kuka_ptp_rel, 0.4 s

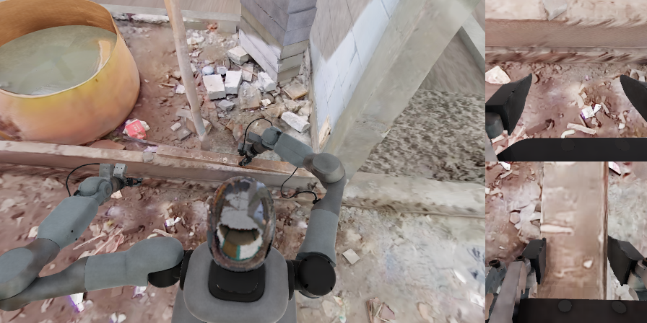R joints -149 -75 91 56 63 -16 -46, 606 54 374, 3 52 -85, 100 -4 1, 53. L joints 5 20 47 -108 -95 29 1, 400 548 463, 57 1 -82, 1 -100 0, 88. Camera -102 -3 1540, 52 3 -85, 9 -100 2

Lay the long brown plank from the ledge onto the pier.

R: PTP_REL {A1 2.52, A2 16.50, A3 0.33, A4 25.91, A5 3.35, A6 -7.81, A7 16.19}
R: GRIP(13.0)
